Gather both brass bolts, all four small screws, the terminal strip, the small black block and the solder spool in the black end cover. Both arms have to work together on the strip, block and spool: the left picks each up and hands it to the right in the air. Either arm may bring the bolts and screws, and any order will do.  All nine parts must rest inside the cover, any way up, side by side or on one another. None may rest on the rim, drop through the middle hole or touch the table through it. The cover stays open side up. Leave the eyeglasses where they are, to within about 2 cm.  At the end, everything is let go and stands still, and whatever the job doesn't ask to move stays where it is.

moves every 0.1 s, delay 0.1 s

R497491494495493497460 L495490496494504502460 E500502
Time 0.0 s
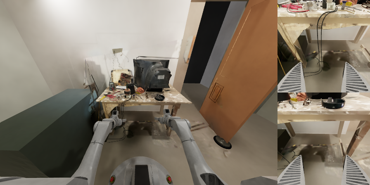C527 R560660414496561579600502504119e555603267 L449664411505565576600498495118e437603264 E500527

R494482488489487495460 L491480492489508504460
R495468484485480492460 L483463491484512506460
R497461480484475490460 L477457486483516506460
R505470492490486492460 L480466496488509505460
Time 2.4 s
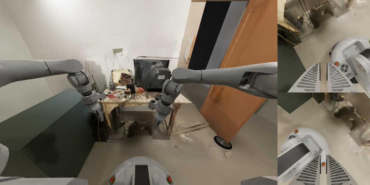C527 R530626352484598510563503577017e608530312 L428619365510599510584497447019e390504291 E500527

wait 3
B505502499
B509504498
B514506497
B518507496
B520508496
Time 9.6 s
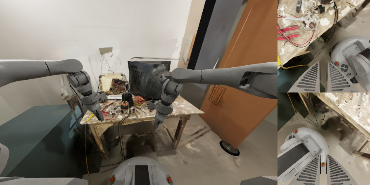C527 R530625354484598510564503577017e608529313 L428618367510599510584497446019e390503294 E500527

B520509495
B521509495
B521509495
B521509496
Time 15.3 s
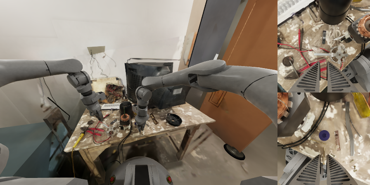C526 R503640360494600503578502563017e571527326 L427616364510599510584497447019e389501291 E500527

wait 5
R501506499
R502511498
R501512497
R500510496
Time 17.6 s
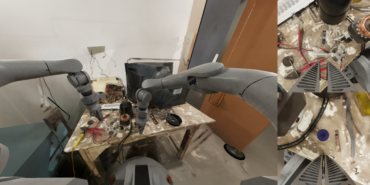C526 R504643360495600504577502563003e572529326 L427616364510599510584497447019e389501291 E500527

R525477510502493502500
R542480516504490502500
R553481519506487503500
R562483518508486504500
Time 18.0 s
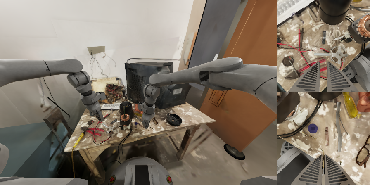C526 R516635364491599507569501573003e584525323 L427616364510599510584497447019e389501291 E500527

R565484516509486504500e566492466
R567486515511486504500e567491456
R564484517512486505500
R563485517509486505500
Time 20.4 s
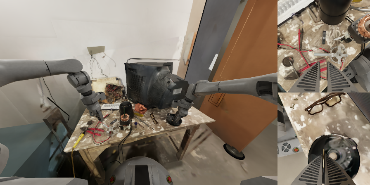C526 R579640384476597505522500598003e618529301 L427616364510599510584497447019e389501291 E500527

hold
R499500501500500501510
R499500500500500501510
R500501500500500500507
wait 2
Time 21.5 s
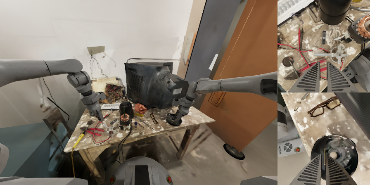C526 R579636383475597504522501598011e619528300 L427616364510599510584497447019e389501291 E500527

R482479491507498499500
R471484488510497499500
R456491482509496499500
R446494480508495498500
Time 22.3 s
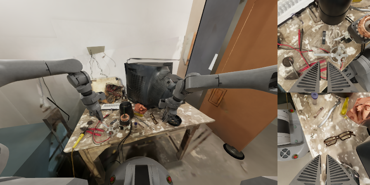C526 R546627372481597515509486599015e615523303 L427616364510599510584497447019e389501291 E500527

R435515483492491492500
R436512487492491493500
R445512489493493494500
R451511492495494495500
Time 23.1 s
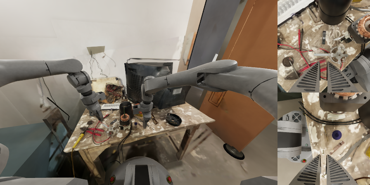C526 R509637364495600499491501600015e577527325 L427616364510599510584497447019e389501291 E500527

R499509499
R500504500
R501501501
hold
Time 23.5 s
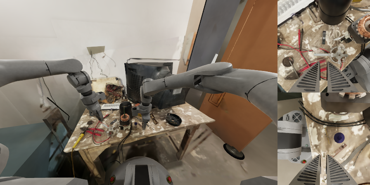C526 R508639364495600498491502600015e576529326 L427616364510599510584497447019e389501291 E500527

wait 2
R500506501
R499512501
R499512500
R500508499
R500505500
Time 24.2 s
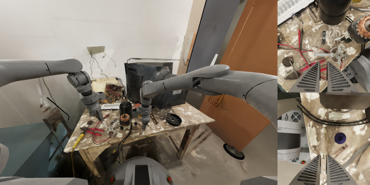C526 R508643364495600498491501600015e575531325 L427616364510599510584497447019e389501291 E500527

R500504500
R500502500500500500495
R500501500500500500495
R500501500500500500495
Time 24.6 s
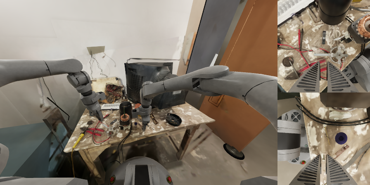C526 R508644364495600498491502600013e575532325 L427616364510599510584497447019e389501291 E500527

R500501502500500500495
R500501502500500500495
R500501503501500500495
R500500503
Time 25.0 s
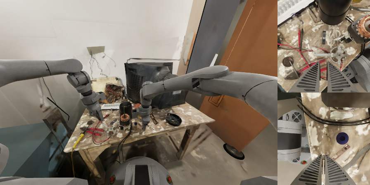C526 R508644363495600497491503600005e575532325 L427616364510599510584497447019e389501291 E500527

R500500503
R500500503501500500507
R502490503
R504480503503499501500
R516475506505497502500
R526476508507496503500e539476491
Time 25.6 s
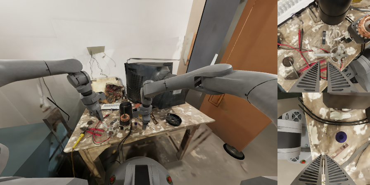C526 R510641364494600499489500599005e579529324 L427616364510599510584497447019e389501291 E500527

R541478513510494505500
R550478515512493507500
R559478518513493508500
R561479519513493508500
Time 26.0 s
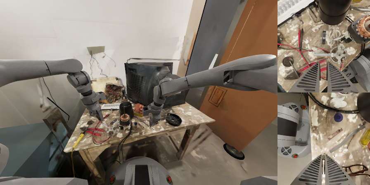C526 R527634368487599512480486597005e601522315 L427616364510599510584497447019e389501291 E500527

R561479521512492508500
R560480521511492508500
R557482522508493508500e536516441
R555485523506493507500e523518455
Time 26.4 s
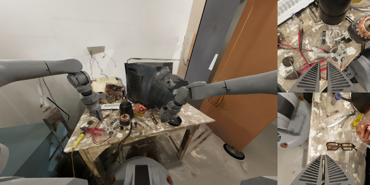C526 R551629375475594524469469590005e623522293 L427616364510599510584497447019e389501291 E500527

R550494520503494506500
R543502515500494504500
R530509513500495503500
R520513512500496502500
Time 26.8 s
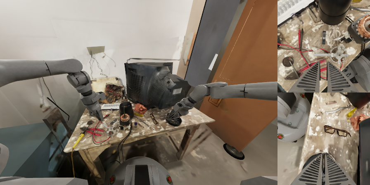C526 R569627383466591525464463586005e628526284 L427616364510599510584497447019e389501291 E500527

R507521510500497501500
R499526510
R494525506500498501500
R494520504
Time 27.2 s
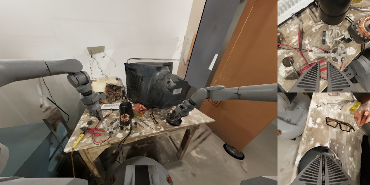C526 R572635387464590524461462584005e626529288 L427616364510599510584497447019e389501291 E500527

R494514502
R495509502
R497504502
R498500502
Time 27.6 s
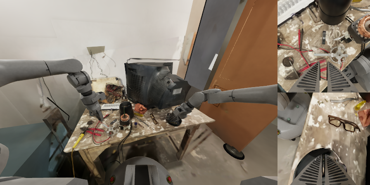C526 R570641388464590523460462584005e625531290 L427616364510599510584497447019e389501291 E500527

R498498502
R498498502
R498498502
R498498502
R499498502
hold
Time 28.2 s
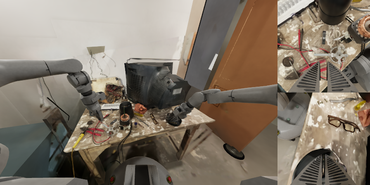C526 R570641388463590523460462584005e624531291 L427616364510599510584497447019e389501291 E500527

hold
hold
hold
R500500500500500500514
R500500500500500500510
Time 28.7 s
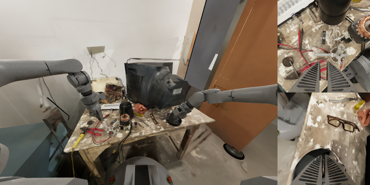C526 R570641388463590523460462584007e624531291 L427616364510599510584497447019e389501291 E500527

R500500500500500500505
hold
hold
hold
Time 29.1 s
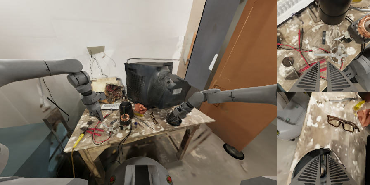C526 R570641388463590523460462584015e624531291 L427616364510599510584497447019e389501291 E500527

R504486497499501500500
R508473493
R506464494500505499500
R503464493499507499500
R490473489497513499500
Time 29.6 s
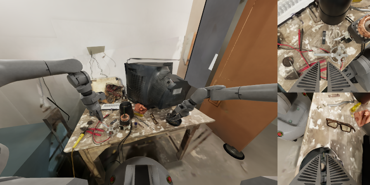C526 R572632385465591523464464586015e627528287 L427616364510599510584497447019e389501291 E500527

R481481487496519498500
R467491481493524497505
R459497479492527496505
R453501479491528495500
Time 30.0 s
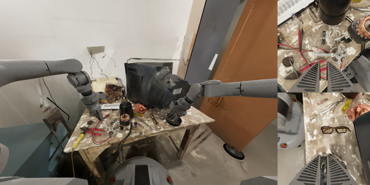C526 R562626380473593524490472596017e626524288 L427616364510599510584497447019e389501291 E500527

R451508475489529494500
R452516474486527493500
R454521475484527494500
R458524481484526494500
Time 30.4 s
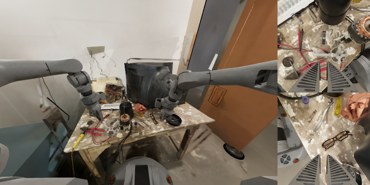C526 R543626374486597519529486595018e610524309 L427616364510599510584497447019e389501291 E500527

R461526483483525494500e425516541
R472527488486518495500e441504527
R481519502493513496500
R489514507498507498500
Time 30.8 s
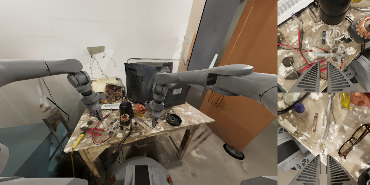C526 R530636368496600501557502582018e586531323 L427616364510599510584497447019e389501291 E500527

R497516502
R501511499e498494501
R502505500e500491501
R498495506
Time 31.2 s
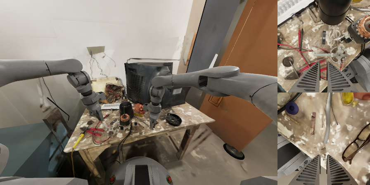C526 R529641367498600498560503580018e581532324 L427616364510599510584497447019e389501291 E500527

R499496503
R500497502
R500497502
R500499501
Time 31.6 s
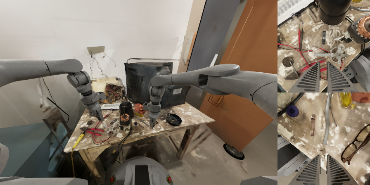C526 R528640368497600499560502580018e581530324 L427616364510599510584497447019e389501291 E500527

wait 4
R501501501
R501502501
R501502500e499484501
R501502500e498480502
R495495505
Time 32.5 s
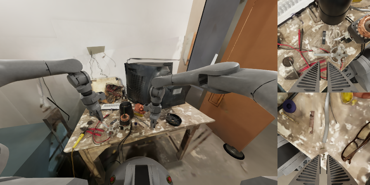C526 R530642368498600499560502580018e581529324 L427616364510599510584497447019e389501291 E500527

R496497503
hold
R499502499e496486501
R499502499e496484501
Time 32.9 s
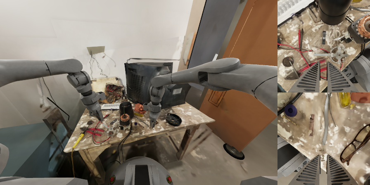C526 R529642368498600499560502580018e580525325 L427616364510599510584497447019e389501291 E500527

R495499504
R496503501
R499506499
R500507499e496495501
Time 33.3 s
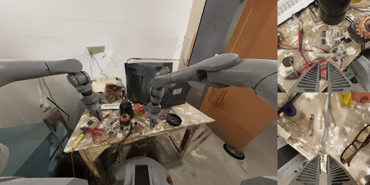C526 R528642369497600500560502580018e579522325 L427616364510599510584497447019e389501291 E500527

R501506499e496493501
R497501501
R497501501500500501495
R497501501500501501495
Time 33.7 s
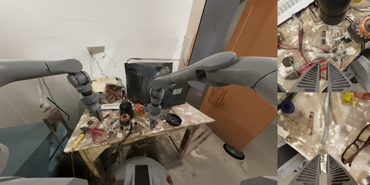C526 R529644369498600499560502580018e578520325 L427616364510599510584497447019e389501291 E500527

R498501501500501500493
R500501500500500500495
R500501499500500500495
R501501498499500500495
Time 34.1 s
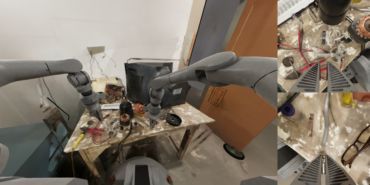C526 R528644369497600500560502580007e578520325 L427616364510599510584497447019e389501291 E500527

R500501499500500500495
hold
hold
R500487499500500500507
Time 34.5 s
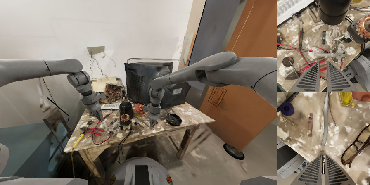C526 R529644369497600500560501580005e579519325 L427616364510599510584497447019e389501291 E500527

R501474499501499500500
R511468505506497501500
R520469508509496502500
R537473515514494503500e556474473
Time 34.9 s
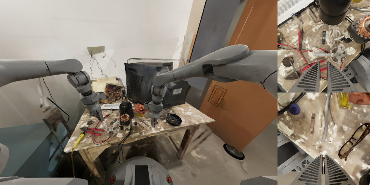C526 R531636368497600504558499582005e585514322 L427616364510599510584497447019e389501291 E500527

R551476521519492504500e570481460
R556479526519491506500
R557482529518492507500
R551486529515493506500
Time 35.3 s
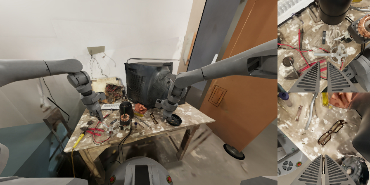C526 R552630377491596526547481586005e609509308 L427616364510599510584497447019e389501291 E500527

R543488529512493505500
R531495528509494504500e523518469
R523502526508495504500e515519479
R514518519504497502500
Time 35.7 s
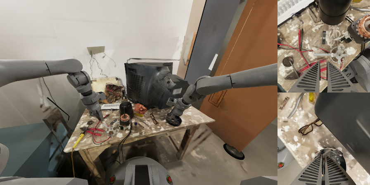C526 R568627389482590539539470587005e623514293 L427616364510599510584497447019e389501291 E500527

R506528515502499501500
R499527512
R498524509
R497517507
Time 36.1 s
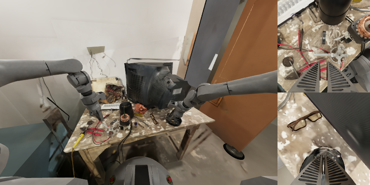C526 R571635394480589542538468587005e623519293 L427616364510599510584497447019e389501291 E500527

R498512504e498511503
R498506503e500508500
R502505499
R502501500
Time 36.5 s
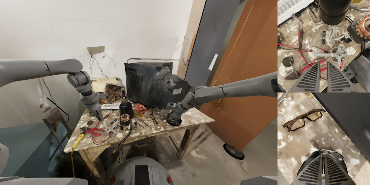C526 R569640396480588542538468587005e622522296 L427616364510599510584497447019e389501291 E500527

hold
hold
hold
R501500501501499500514
R501500501501499500510
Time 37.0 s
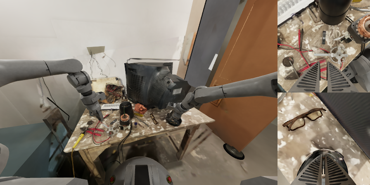C526 R570640396480589542538468587005e622522296 L427616364510599510584497447019e389501291 E500527

R499500499500500501505
R499501499
hold
hold
